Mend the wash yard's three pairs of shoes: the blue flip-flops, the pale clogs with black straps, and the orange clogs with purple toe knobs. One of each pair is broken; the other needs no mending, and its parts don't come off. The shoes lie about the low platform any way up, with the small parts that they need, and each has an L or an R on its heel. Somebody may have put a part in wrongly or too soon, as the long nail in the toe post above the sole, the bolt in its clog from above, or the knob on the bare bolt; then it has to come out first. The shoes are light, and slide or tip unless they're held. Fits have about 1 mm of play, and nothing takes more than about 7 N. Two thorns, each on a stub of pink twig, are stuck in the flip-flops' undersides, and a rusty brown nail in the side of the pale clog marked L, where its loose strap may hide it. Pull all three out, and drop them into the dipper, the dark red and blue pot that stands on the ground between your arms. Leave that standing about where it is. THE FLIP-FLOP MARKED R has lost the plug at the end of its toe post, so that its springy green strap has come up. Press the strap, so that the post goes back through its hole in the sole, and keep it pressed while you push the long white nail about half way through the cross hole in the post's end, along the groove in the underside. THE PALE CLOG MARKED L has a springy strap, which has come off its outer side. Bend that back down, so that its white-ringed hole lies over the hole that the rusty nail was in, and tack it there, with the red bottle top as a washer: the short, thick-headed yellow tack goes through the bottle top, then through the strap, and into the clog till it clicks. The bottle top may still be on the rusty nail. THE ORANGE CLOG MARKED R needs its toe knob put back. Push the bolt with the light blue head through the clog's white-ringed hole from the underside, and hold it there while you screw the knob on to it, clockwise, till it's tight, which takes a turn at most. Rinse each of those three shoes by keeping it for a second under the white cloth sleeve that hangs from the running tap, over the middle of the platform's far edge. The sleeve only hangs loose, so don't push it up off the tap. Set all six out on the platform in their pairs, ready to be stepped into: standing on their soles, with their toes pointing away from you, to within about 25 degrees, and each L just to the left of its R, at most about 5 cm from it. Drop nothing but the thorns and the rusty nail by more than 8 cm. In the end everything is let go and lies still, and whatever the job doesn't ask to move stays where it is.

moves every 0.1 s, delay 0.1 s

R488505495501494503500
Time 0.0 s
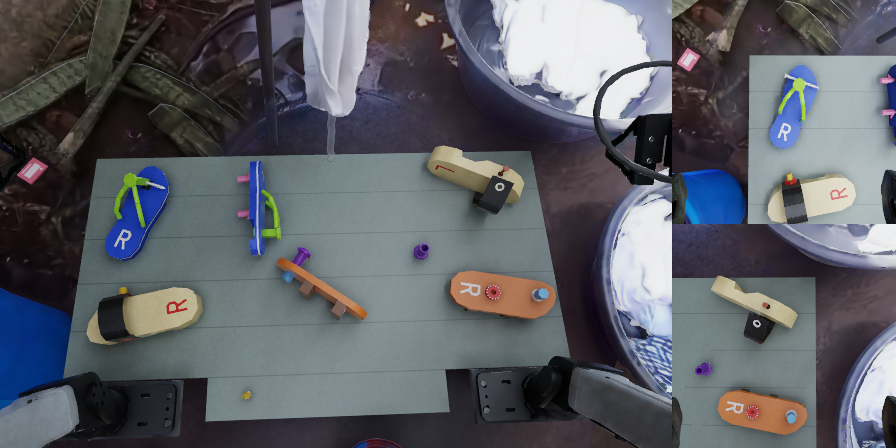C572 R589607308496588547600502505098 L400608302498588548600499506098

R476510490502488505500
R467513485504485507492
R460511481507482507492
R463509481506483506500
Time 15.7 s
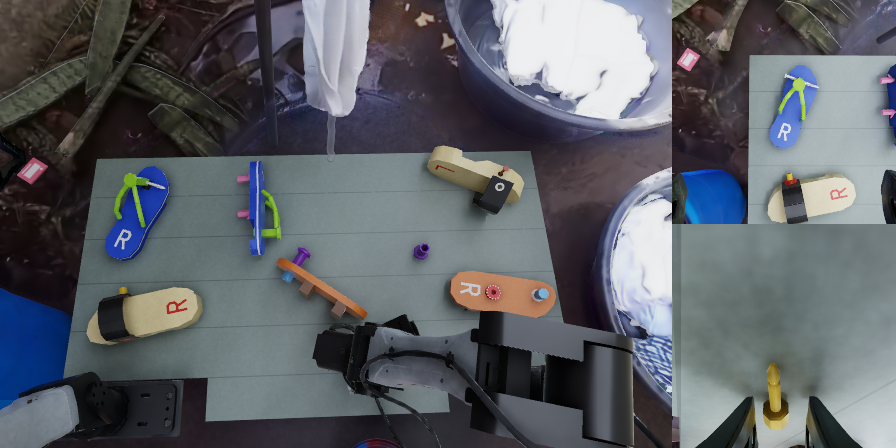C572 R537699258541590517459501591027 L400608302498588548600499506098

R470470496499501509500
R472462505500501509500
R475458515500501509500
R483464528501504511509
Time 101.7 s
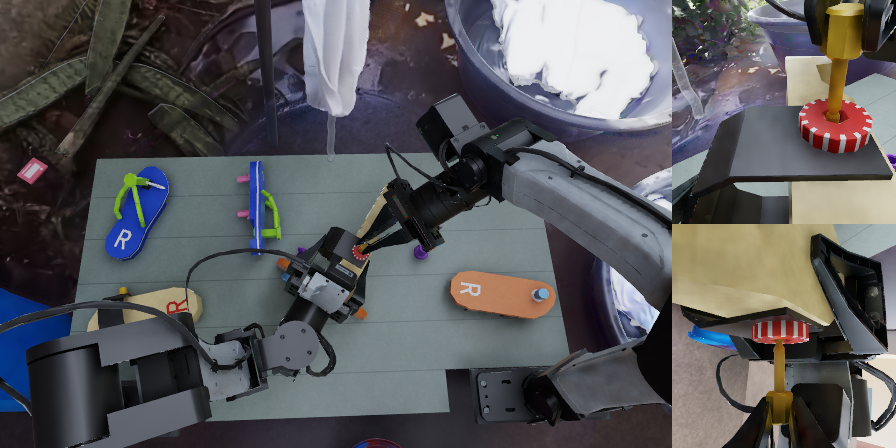C572 R508646287424552461550509414011 L504663292547515587587511452075

R501504499
R501503499
R501502499
R501502499
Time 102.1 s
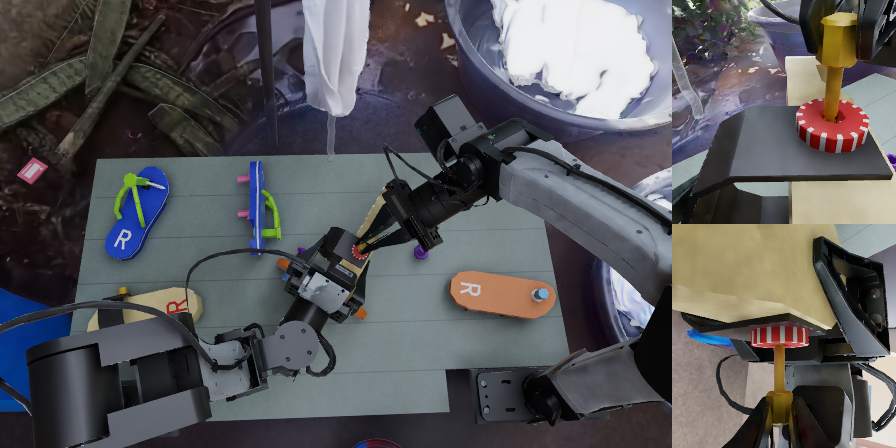C572 R508647287424552461550508414011 L504664292547515587587511452075

R501502499
R501502499
R502502499
R502502499
R501502499
R501502498
R501501498
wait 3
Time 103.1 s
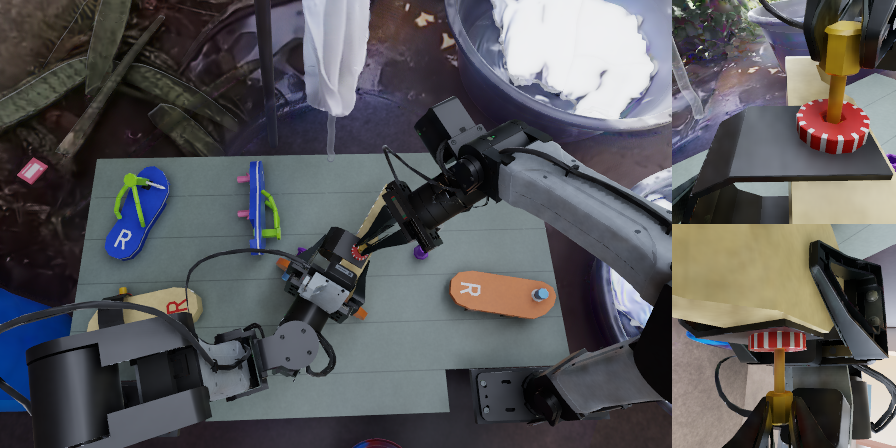C572 R508647286424552460550508414011 L504664292547515587587511452075

R500503500
R499506500
R499509501
R499511501
R499511501
R499511501
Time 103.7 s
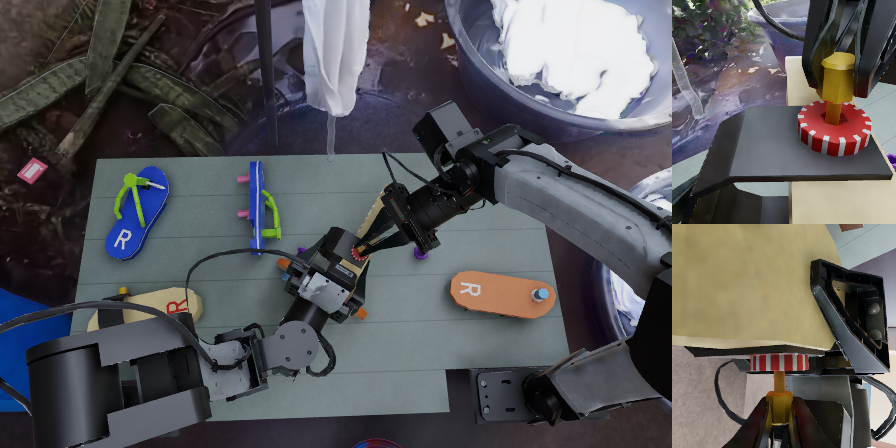C572 R507650287424551460550508414011 L504664292547515587587511452075

R502512501500500498490 L502496500500501498490
R504515502500500495490 L504490501501501496490
R504514502501500495490 L505489500501501496490
R505516502501500493490 L506485500501501495490
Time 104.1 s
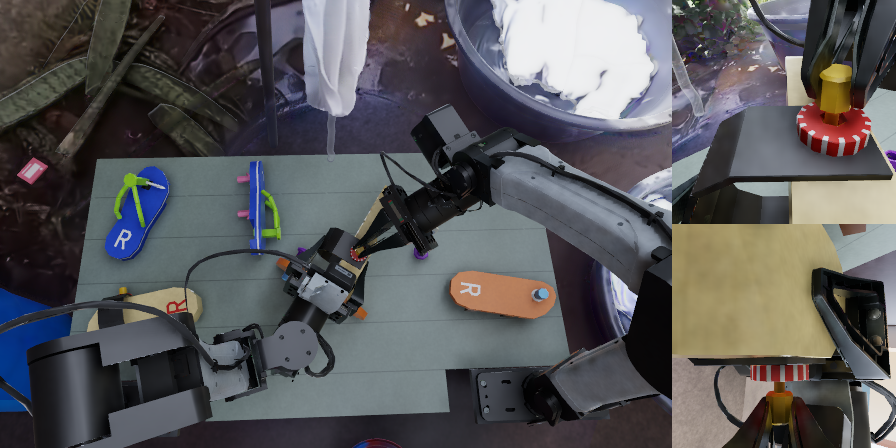C572 R507652287423550459550508414011 L504664292547515587587511451075

R506516501501501493490 L507483501502500493490
R507517502502501492490 L507480501502500492490
R506516502502501492490 L506481502502500493490
R507518502502501491490 L507478502502500492490
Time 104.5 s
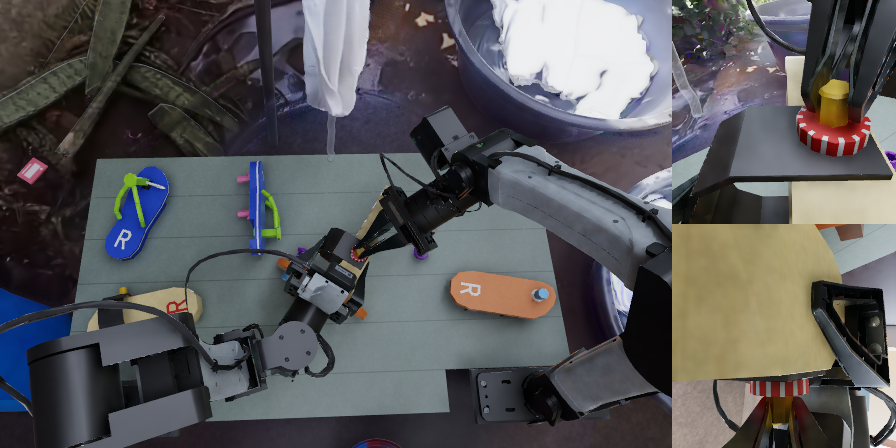C572 R507653287423550459551507414011 L504664292547515587586511451075

R508521502502501490490 L508475502502500491490
R509523502502501489490 L509473502503500490490
R509522502502501489490 L509473503503500489490
R509522502502501489490 L509473502502500490490
R509522502502501489490 L509473502502500490490
R509522502502501489490 L509473502503500489490
R509522502502501489490 L509472502503500489490
R509522502502501489490 L509473503502500490490
R509522502502501489490 L509474502502500490490
R509522502502501489490 L509474502502500490490
R509522503502501489490 L508475502502500490490
R510523503502501488490 L508476502502500491490
R510524502502501488490 L508478502502500492490
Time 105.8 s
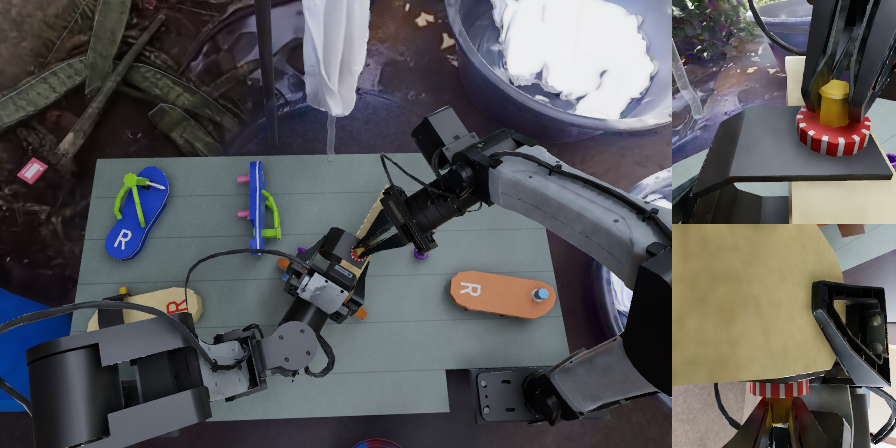C572 R507652287422548459550507414011 L504663292547514587587510451075

R510525502503501487490 L508479502502500492490
R510526502503501486490 L508481501502500493490
R509527501503500486490 L507482501502501493490
R509529501503500485490 L507483501501501494490
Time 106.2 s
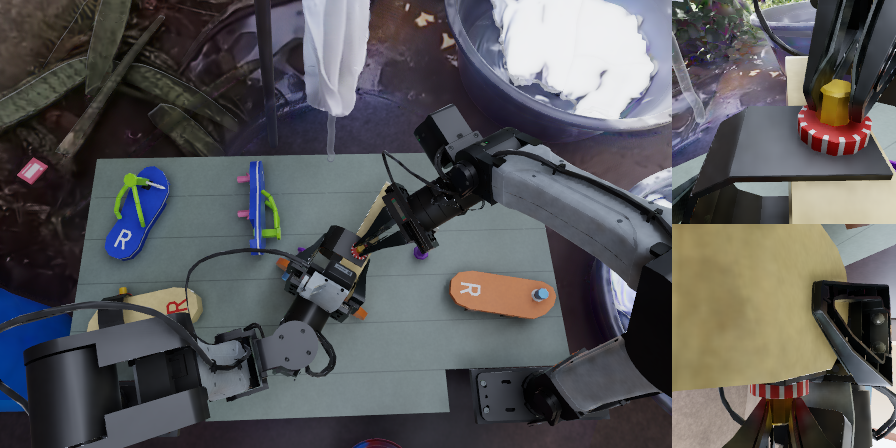C572 R507651287421547460549508413011 L504662293546513588587509452075

R509529501503500485490 L507484500501501494490
R506520502504500489490 L503492500501501497490
R502510503505500492490 L499502499500501501490
R501506503504500494490 L497507500500501503490
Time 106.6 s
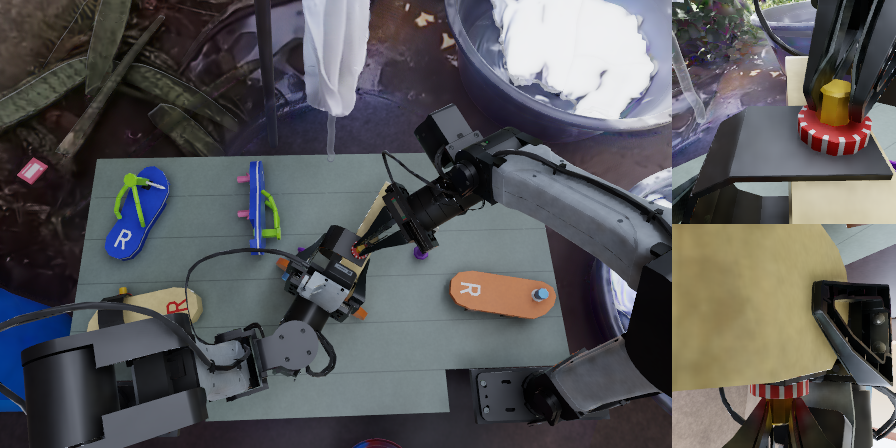C572 R507650287421546460549508413011 L504662293546513588587510452075

R500501503504499496490 L495513500499501505490
R499499503504499497490 L493517500498501507490
R498498503504499498490 L492522499498501509490
R498499503505499498515 L493524498497501509490
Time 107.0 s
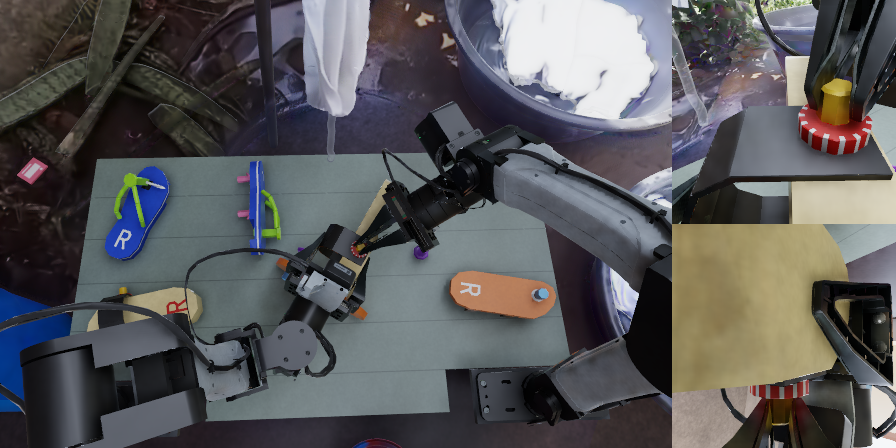C572 R507649287421546460549509413011 L504661293546512588588509453075

R499499503505499498515 L493525498497501510490
R501500505507499498512 L492526497497502510490
R505502507509498498500 L491530497497502511490
R512501511510497498500 L495531495497505512490
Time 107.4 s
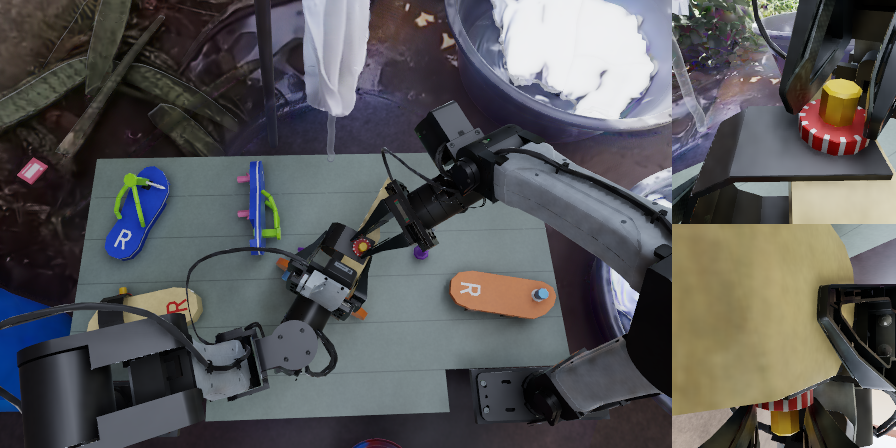C572 R507649287420545459549510414025 L505660293546511588588508453075

R519499515511496499500 L499532493496508512490
R521499518515494501506 L503535492496515514490
R521500520519493503506 L505540491496522517490
R518507513521491505511 L502543492497528519490
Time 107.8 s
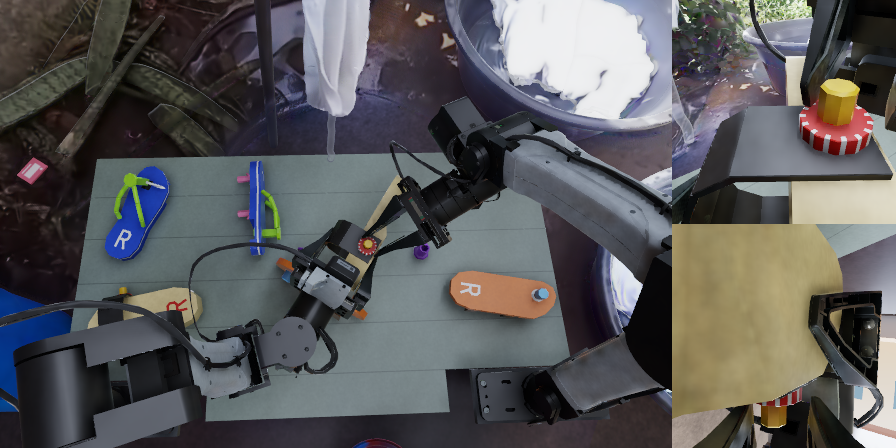C572 R513647289421545458552513416031 L508656294553508585585504447075

R515510506522489506508 L499549491498533521490
R512512503524487507512 L493552488499537522490
R512513501525486508509 L489555483499539522490
R511513501525486508512 L484556478499541522490
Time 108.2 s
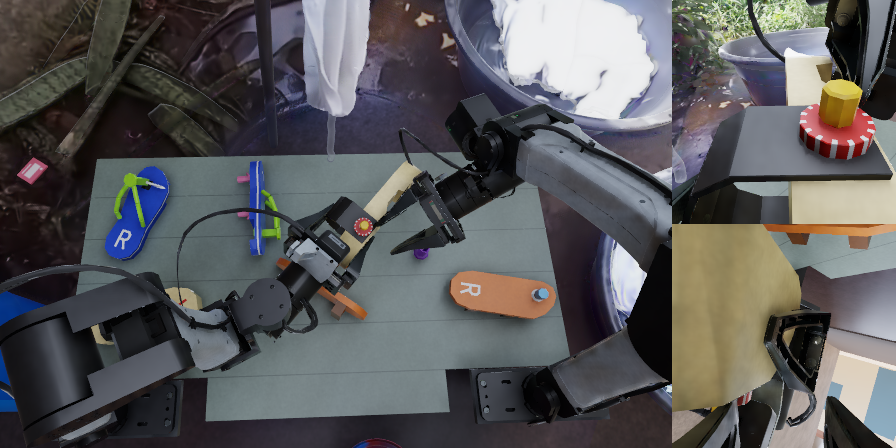C572 R517648290420546460557535425047 L505654303567504574573509433075

R511511502525486509508 L480558474499542522490
R508506503519490507513 L484562467496535522490
R505504503513494504509 L492565460492527521490
R503502503508497502500 L497567456489521519490
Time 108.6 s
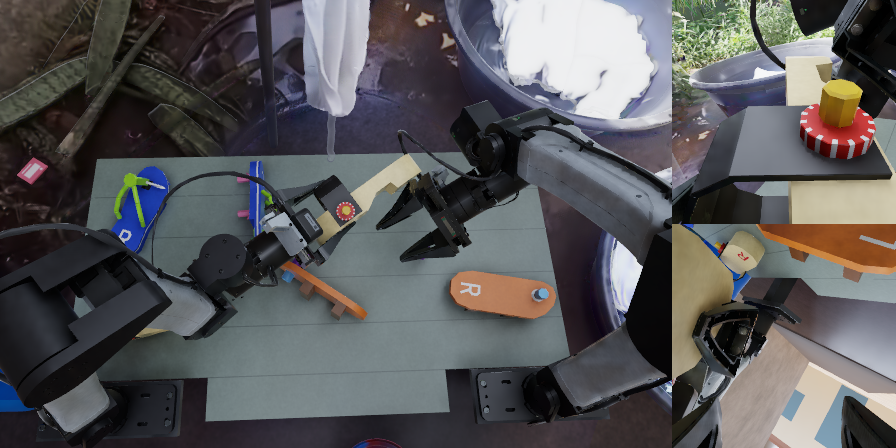C572 R519651289421547460561550439063 L501652308580500560559519421075

R502500504505498501500 L498567455488518519490
R502499505505499501500 L498567456487518518490
R501499506504499501500 L498567456487517518490
R500497507505500502500 L499564458487517517490
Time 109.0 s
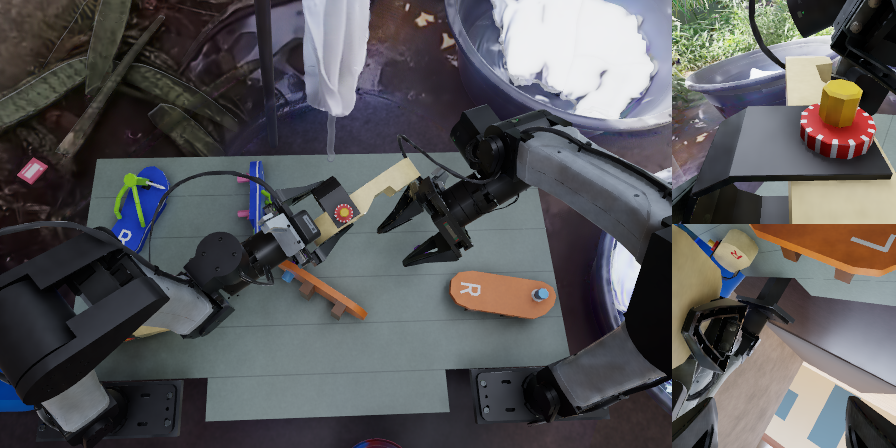C572 R520652289422548459562550440063 L500654306582502557556521420075

R502497506510496506500 L492553469492522514490
R504497503513493508500 L477528498499519507490
R506498503518491510509 L467508519505516502490
R506500502519489511509 L465500524508515499490
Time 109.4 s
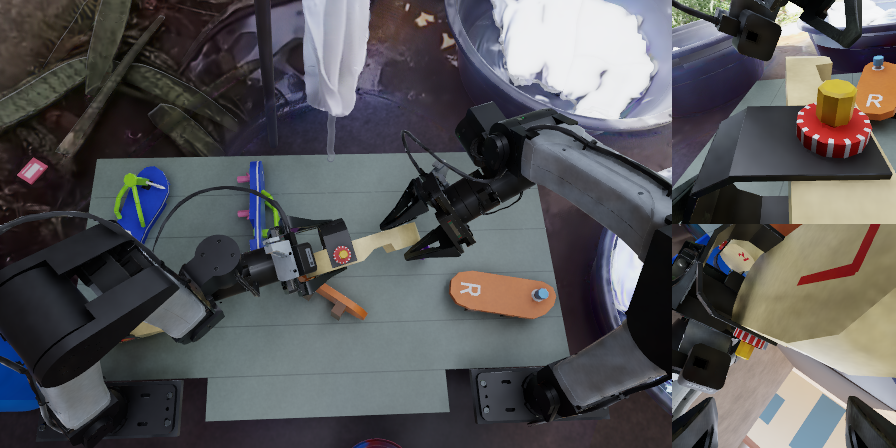C572 R521652291421548462561563452068 L498664297594513532529522407075

R507501500519488512513 L471500518509518499490
R507502499520488512509 L474502513508519499490
R507502500521488512512 L479503509508518499490
R507501499520488512508 L483503507508517499490
